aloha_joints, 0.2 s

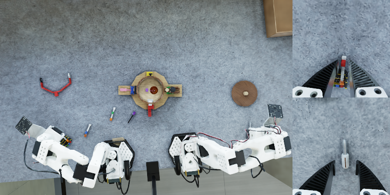R joints 86 13 7 70 -12, 16 -333 27, 0 0 -100, -16 -99 0, 23. L joints -68 -7 34 55 -107, 80 283 26, 8 12 -99, 74 -67 -2, 11. Camera 156 -9 696, 1 1 -100, -10 -100 -1
[-1.195, -0.121, 0.594, 0.961, -1.875, 0.10, 1.493, 0.221, 0.123, 1.224, -0.210, 0.20]

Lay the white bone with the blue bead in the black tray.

[-1.215, -0.127, 0.579, 0.975, -1.890, 0.09, 1.493, 0.221, 0.123, 1.224, -0.210, 0.20]
